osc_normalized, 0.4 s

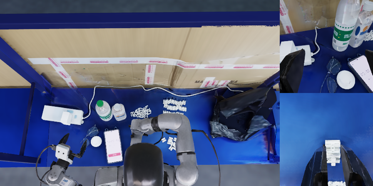R 206 30 8, -1 0 -100, 17 99 0, 18. L 158 295 160, 90 -31 -29, -32 -95 3, 80. Camera 21 23 1112, 34 0 -94, 0 -100 0

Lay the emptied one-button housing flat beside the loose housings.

[0.006, -0.006, 0.136, 0.000, 0.000, 0.000, 0.64, 0.000, 0.000, 0.000, 0.000, 0.000, 0.000, -1.00]
